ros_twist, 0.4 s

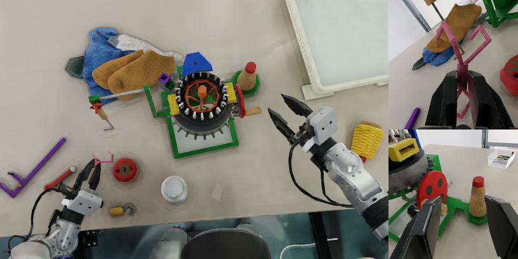R 340 -145 164, 79 60 -15, 59 -80 -10, 41. L 253 254 56, 93 -35 -10, -35 -78 -52, 10. Camera 90 39 927, 26 -1 -96, -4 -100 0

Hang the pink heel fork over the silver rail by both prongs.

right_twist: {linear: {x: 0.100, y: 0.038, z: -0.057}, angular: {x: -0.13, y: 0.00, z: 0.12}}
right_gripper: {position: 0.043}
left_twist: {linear: {x: 0.053, y: -0.074, z: 0.043}, angular: {x: -0.36, y: -0.08, z: 0.05}}
left_gripper: {position: 0.000}
